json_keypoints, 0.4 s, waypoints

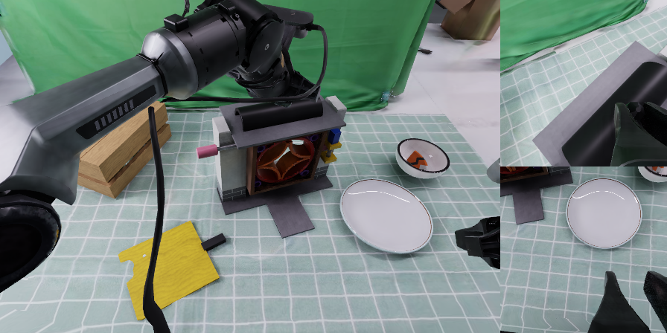R 210 -272 186, 53 7 -85, 12 -99 0, 32. L 443 -26 235, 61 -28 -74, -43 -90 -2, 19. Camera 12 29 517, 69 -2 -73, 1 -100 3
{"right": {"points": [147.0, -280.1, 287.2, 207.1, -246.3, 185.7, 213.3, -297.4, 185.4]}, "left": {"points": [370.2, 7.3, 324.0, 435.1, -43.6, 234.7, 451.8, -8.7, 235.4]}}

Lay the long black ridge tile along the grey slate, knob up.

{"right": {"points": [147.0, -280.0, 287.1, 207.1, -246.0, 185.6, 213.4, -297.8, 185.4]}, "left": {"points": [370.4, 4.4, 321.4, 432.0, -54.1, 232.5, 455.2, -5.5, 232.9]}}
